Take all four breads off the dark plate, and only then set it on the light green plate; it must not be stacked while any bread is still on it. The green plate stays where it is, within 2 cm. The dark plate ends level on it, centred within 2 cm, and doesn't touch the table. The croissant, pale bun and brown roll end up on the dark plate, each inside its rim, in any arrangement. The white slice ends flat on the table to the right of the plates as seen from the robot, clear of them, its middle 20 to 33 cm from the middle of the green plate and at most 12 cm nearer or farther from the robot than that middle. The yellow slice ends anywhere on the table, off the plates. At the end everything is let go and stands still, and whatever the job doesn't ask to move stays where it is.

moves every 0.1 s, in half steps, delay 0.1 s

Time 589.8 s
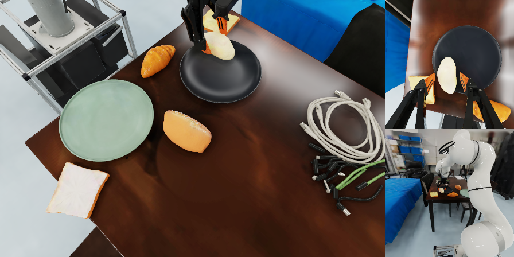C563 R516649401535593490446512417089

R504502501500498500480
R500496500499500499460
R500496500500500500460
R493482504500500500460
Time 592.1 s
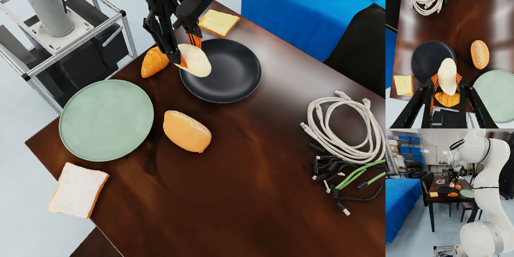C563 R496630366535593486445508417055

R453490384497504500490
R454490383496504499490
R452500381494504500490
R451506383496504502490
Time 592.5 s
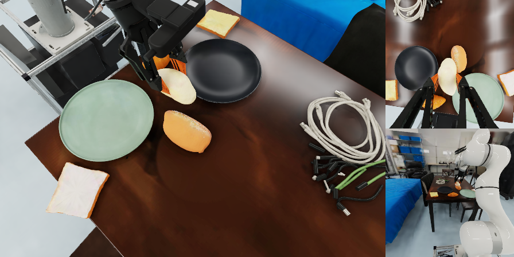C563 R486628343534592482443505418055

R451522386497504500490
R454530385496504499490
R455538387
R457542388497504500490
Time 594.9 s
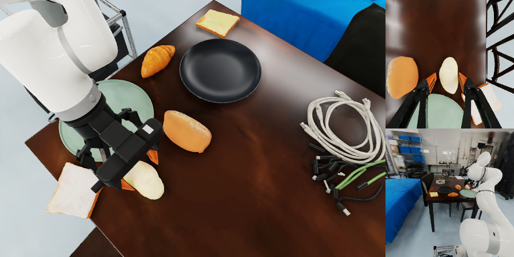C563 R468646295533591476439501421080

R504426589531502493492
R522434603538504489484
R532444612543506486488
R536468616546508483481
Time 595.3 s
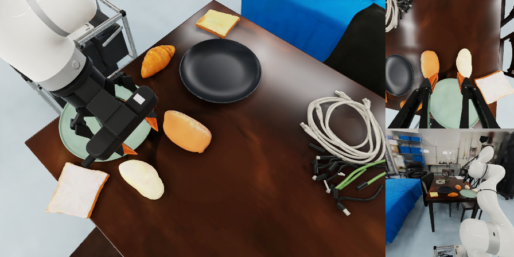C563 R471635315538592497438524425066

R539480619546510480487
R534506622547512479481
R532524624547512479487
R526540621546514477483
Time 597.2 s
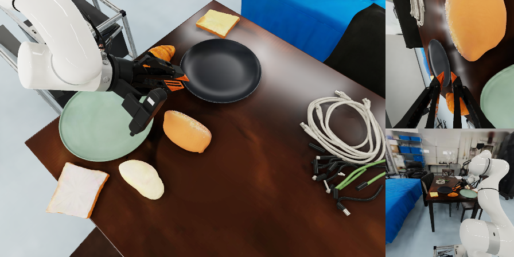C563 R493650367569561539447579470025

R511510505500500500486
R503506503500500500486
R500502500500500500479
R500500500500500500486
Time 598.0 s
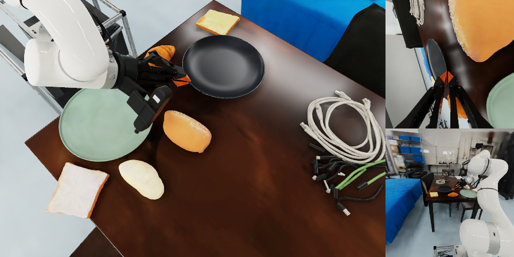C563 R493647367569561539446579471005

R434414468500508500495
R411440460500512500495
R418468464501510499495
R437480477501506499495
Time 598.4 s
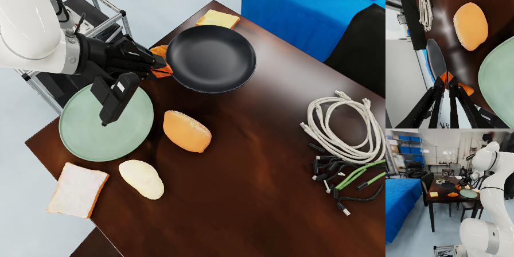C563 R478630360572561534445580474005

R467494491
R489496498
hold
hold
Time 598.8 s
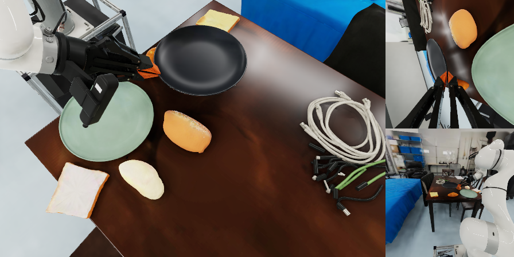C563 R474630359572560533445580475005

hold
R470496488500504500495
R441494475500508500495
R411490463500510500495
R397488461500512500495
R390492454500514500495
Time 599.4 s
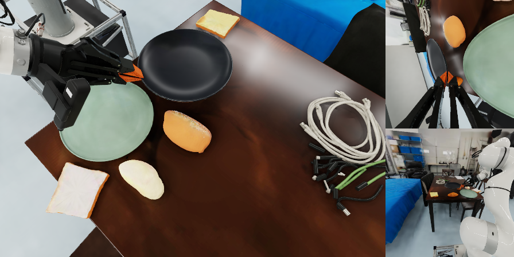C563 R461628354574560529444580478005

R391496455500512500495
R391506455500512500495
R391512455500514500495
R393524457501514501495
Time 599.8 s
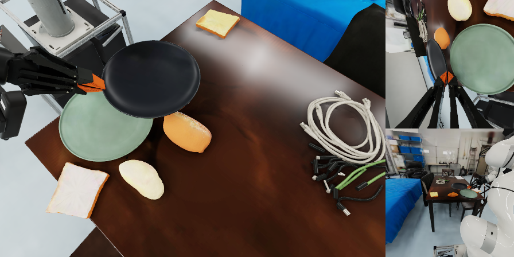C563 R439629344577560522442580483005

R394530458501512501495
R397542458500512500495
R400552458500512500495
R427562470501510501495
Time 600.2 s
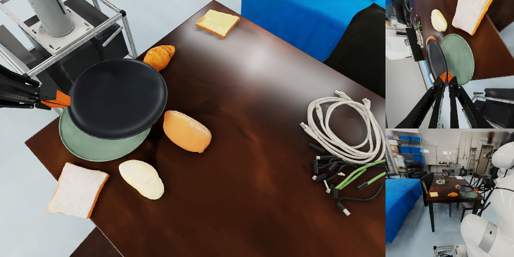C563 R417635335578561515440579488005

R453568480501506501495
R479554494
R491538497
R501512499500500500514
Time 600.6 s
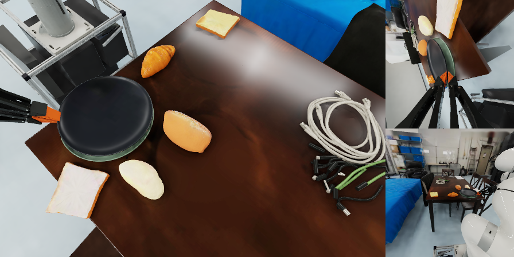C563 R409646332578561513440579490005

R504500498500500500508
R504492498500502500517
R501490499500502500511
R484492496500500500507
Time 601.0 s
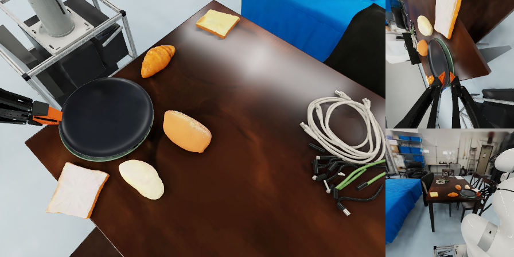C563 R409647332578561513440579490020

R467496494
R474496492
R491498495
hold
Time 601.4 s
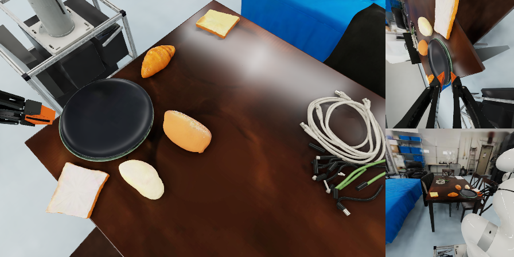C563 R405646331578561513440579490023

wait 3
R497482494499498501500
R497462492496496504500
R534462469485486516512
R575470452475474529512
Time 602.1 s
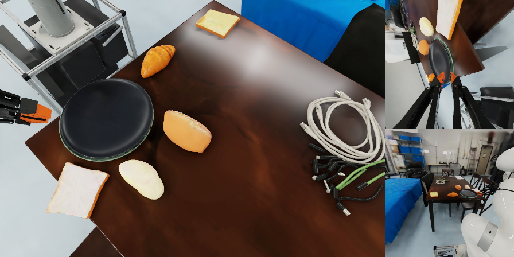C563 R405642330575564514437577487026

R607482439467468532520
R615490430461468532514
R620494431460468531520
R624492432457470528514
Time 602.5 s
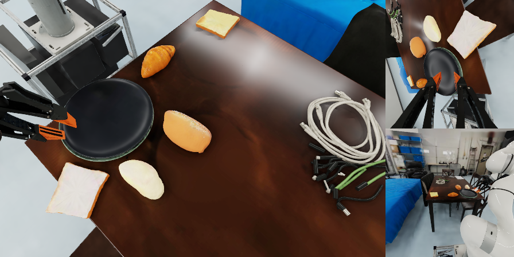C563 R424640318554583511427553456049

R622494431455474524520
R624494435455474521514
R618496438457476517519
R616496441458480513512
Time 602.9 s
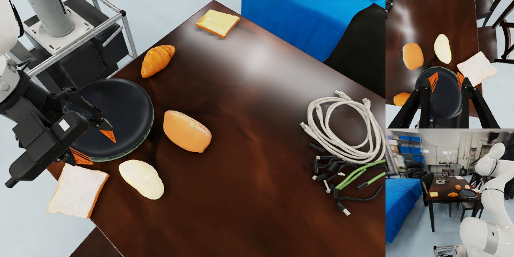C563 R448640304537592492432521430072

R588496456468486508512
R567496472476488505507
R532498483487494502500
R514500497
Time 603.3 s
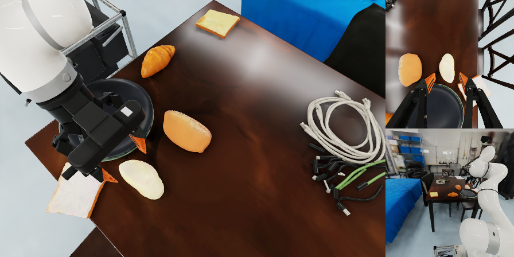C563 R464639296533591475439501421087

hold
hold
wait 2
R510522495
R518546490
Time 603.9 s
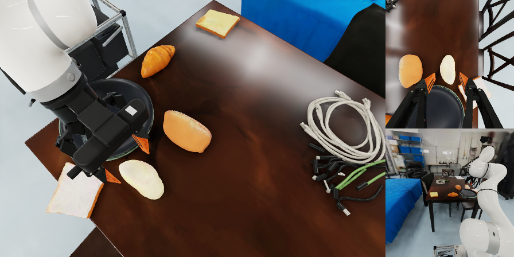C563 R465640295534591474438500421087

R522562488
R522558488
R518540490
R514526494
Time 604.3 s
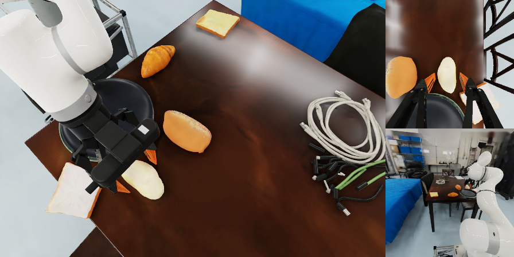C563 R468651293533591475439501421087

R508510497499500499482
R506502500500500500482
R503496503500500500460
R503494503500500500460
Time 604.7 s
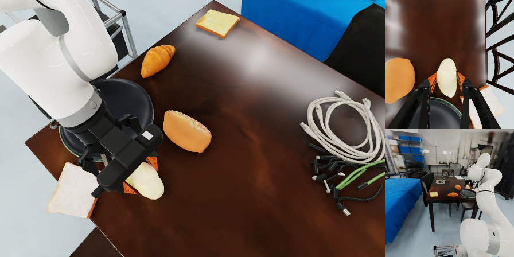C563 R469653292534591475438501421066

R499484507500500500460
R495476509500500500460
R482456519500498500460
R468446528500496500460
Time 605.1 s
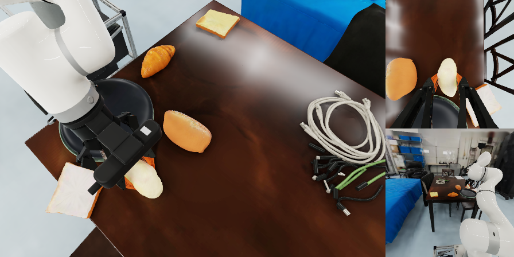C563 R468649293534591475439501421055

R464454527500494500490
R466474528501492501490
R478494518
R492498506
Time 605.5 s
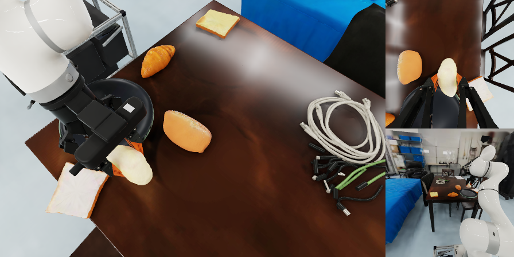C563 R463641298535591476442501418055

R497502503
hold
hold
hold
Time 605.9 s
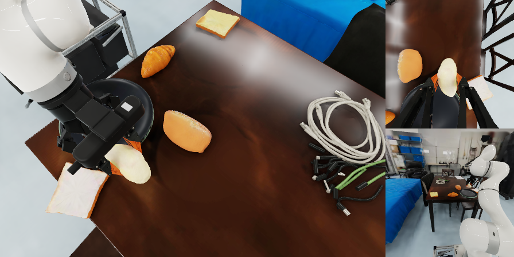C563 R462642298535591477442501418055

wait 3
R479498516500494500490
R460498534500486500490
R432494554499478501490
R414498571500472503490
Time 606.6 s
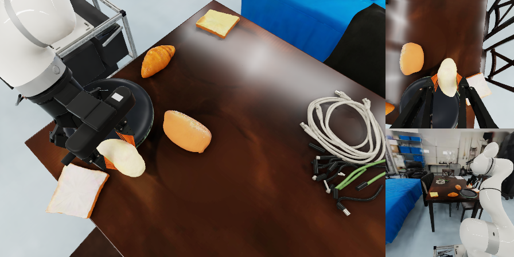C563 R456641303536591479449500414055

R405504578503472503490
R406514579503472503490
R434530559501480501490
R460542537501490501490
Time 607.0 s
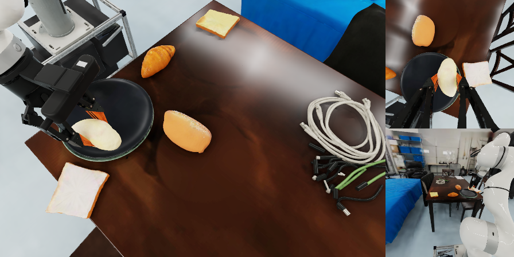C563 R439642317539591487469500405055

R482542519
R495528506
R500514500500500500526
R500508500500500500526
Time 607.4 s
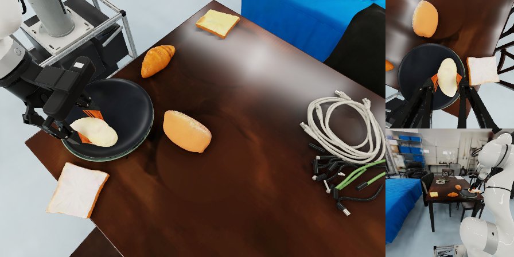C563 R435648321539592489472500404058

R499504499500500500521
R499502499500500500505
hold
hold
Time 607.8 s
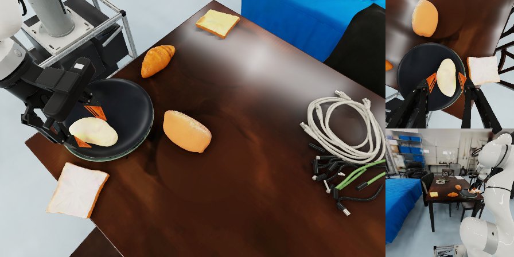C563 R435648321539591489472500404079

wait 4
R500478503
R500454506
R543438507500506500505
R584440510499510501505
R599456514499508501506
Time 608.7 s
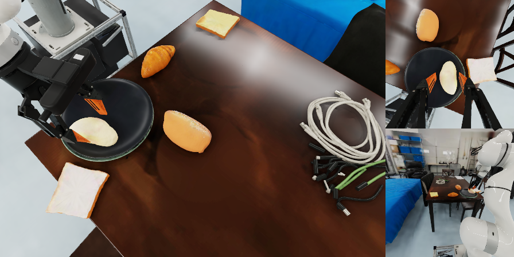C563 R440641322538592488468501405082

R591470508499506501500
R609482512500508503508
R633486516499512501506
R642496515499512501508
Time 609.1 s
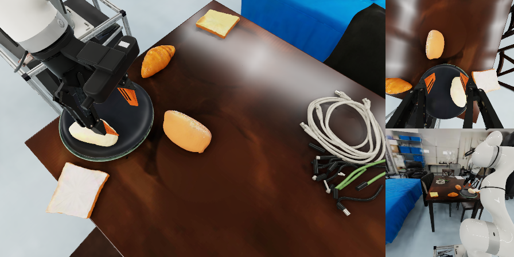C563 R461635325535592485461500408090

R636504513499510501505
R607508512499506501506
R577506509500504500500
R538500503
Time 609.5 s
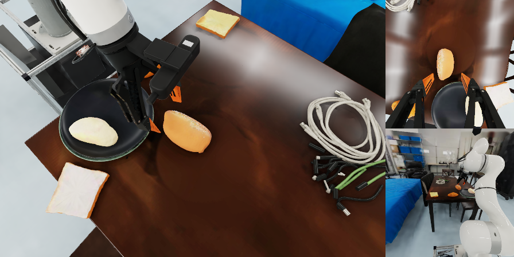C563 R485637327533593482454499411098

R513498501
R503496500
hold
hold
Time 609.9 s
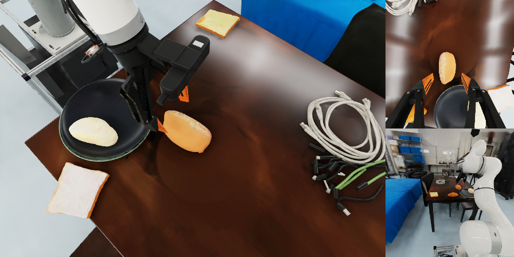C563 R488637327533593482453500411099

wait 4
R510528495
R521554489
R525574488500498500500
R528572488
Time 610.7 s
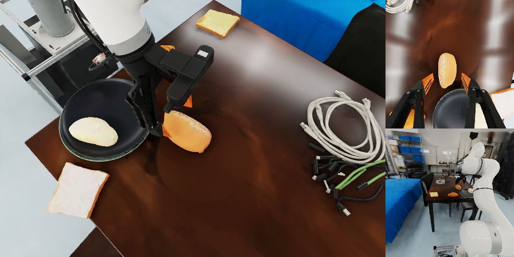C563 R490644326533593482454499411099

R520552491
R514532494
R508510494500498500481
R504502498500498500481
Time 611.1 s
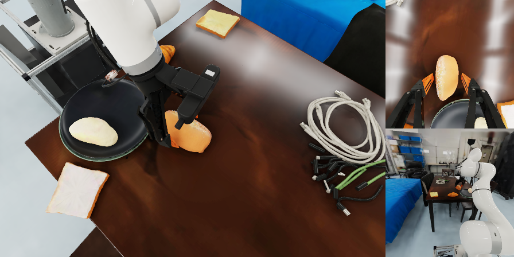C563 R494653325533593483455499411093

R501496499499500499460
R501494499499500499460
R494484503500500500460
R492474506500500500460
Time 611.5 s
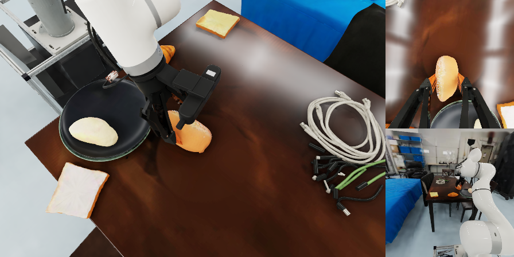C563 R494653325533593483455499411068

R476454511500504500460
R461444515500510500460
R457454514499514499490
R458474513499518499490
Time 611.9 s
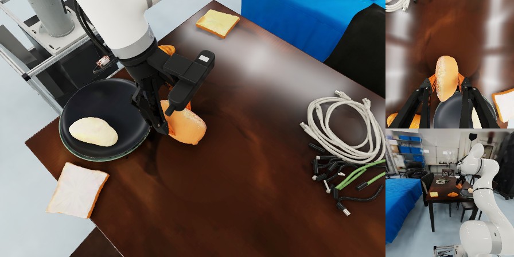C563 R489643327532592480449499414068

R472494509500510500490
R489498503
R496502499
R497500497
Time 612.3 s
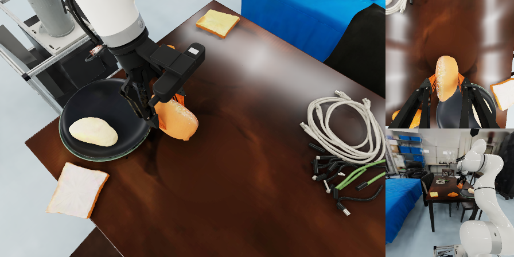C563 R485642329531593479446499416068

R497498497
hold
hold
hold
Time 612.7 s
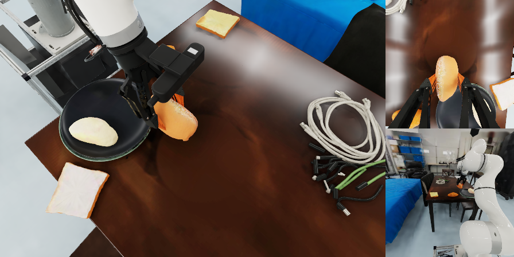C563 R485642329531592479446499416068

hold
R475498509501516499490
R450498519501530499490
R413496534499548499490
R391500546499560499490
R393506556500558500490
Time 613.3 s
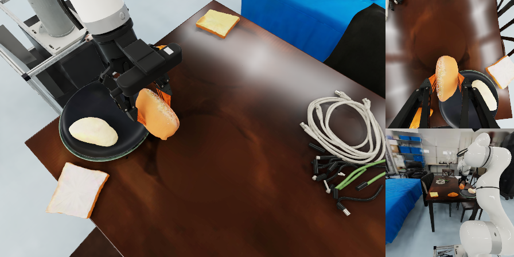C563 R469640333524592468420500440068

R397514551500556500490
R428530539499540499490
R457542528500522500490
R481542518501510501490
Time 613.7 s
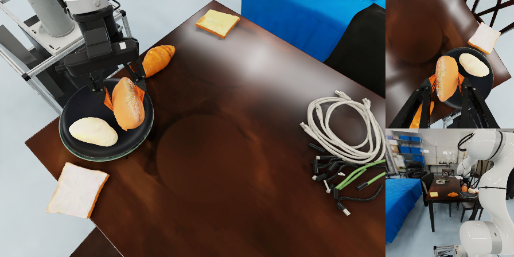C563 R453645340514591461405500468068

R496530507
R504516504500500500525
R502510504500500500525
R503502503500498500521
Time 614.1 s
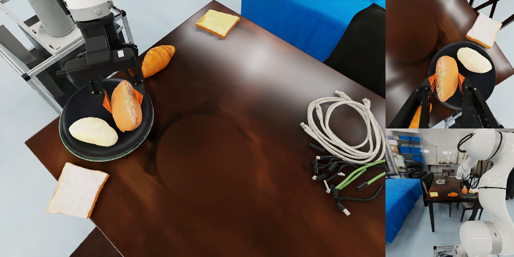C563 R452649340513591461405500469078

R502502504501498501505
hold
hold
hold
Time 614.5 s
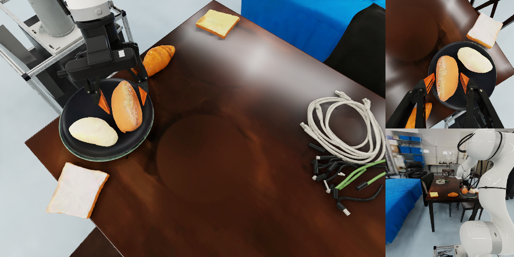C563 R452649341513591461405500468091

hold
R499474513
R495446526500502500500
R508432559507518501500
R520438590517534502500
R532456580517532502500
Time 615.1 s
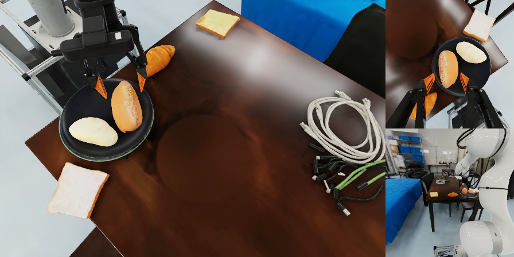C563 R452640350508593465402500478091

R532474560514528500500
R538500585523542499500
R547508613531556499500
R555520614528554496500
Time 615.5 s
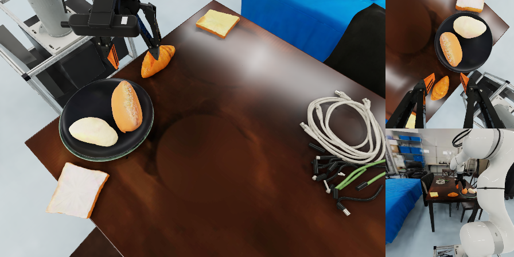C563 R459637369499598479400501509091

R551528606525552494500
R535528582520538494500
R522522556514526494500
R509512528508514497500
